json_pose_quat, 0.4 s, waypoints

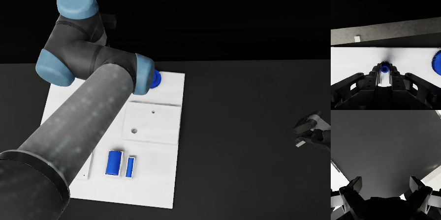R 337 -254 309, 1 -2 -100, -65 -76 1, 85. L 650 188 45, -1 0 -100, -12 -99 0, 14. Camera 224 19 848, 36 -1 -93, -2 -100 0
{"right": {"position": [0.337, -0.254, 0.309], "rotation": [0.009, 0.938, -0.347, 0.010], "gripper": 0.085}, "left": {"position": [0.650, 0.188, 0.045], "rotation": [0.001, 0.998, -0.059, -0.005], "gripper": 0.014}}

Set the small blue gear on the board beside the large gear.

{"left": {"position": [0.652, 0.187, 0.061], "rotation": [0.002, 0.998, -0.059, -0.002], "gripper": 0.000}}
